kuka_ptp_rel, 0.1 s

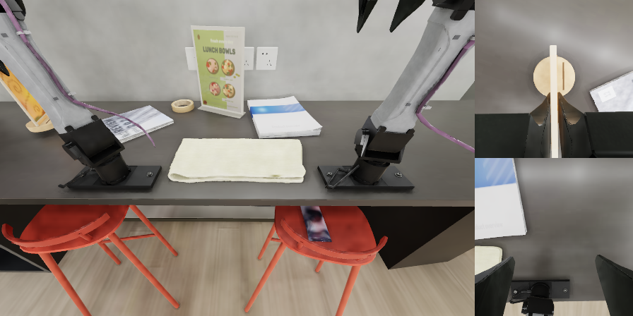R joints -11 85 111 -87 -5 -11, 274 -368 312, 49 -1 -87, 1 -100 2, 87. L joints 65 108 108 -56 27 36, 245 706 210, 61 24 -75, 36 -93 0, 5. Camera -328 2 343, 77 1 -64, 1 -100 0

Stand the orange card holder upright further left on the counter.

L: PTP_REL {A1 0.12, A2 0.11, A3 -0.52, A4 0.25, A5 0.17, A6 0.00}
L: GRIP(0.0)
